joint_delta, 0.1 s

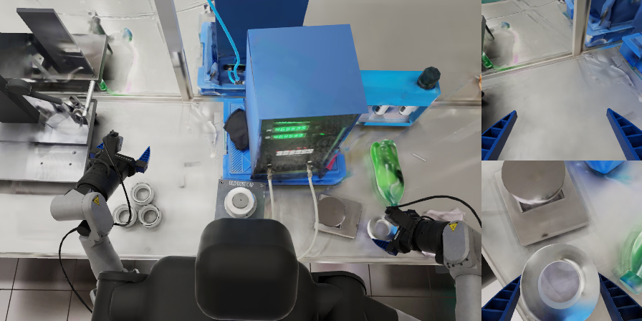R joints 29 -69 -22 -94 76 -68 10, 230 -457 64, 27 41 -87, 83 -56 -1, 83. L joints -7 14 33 -127 -136 -82 -62, 443 316 178, 81 -22 -54, -27 -96 0, 102. Camera 9 -20 1268, 34 0 -94, 2 -100 0

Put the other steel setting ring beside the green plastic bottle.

R464518526592495495440485
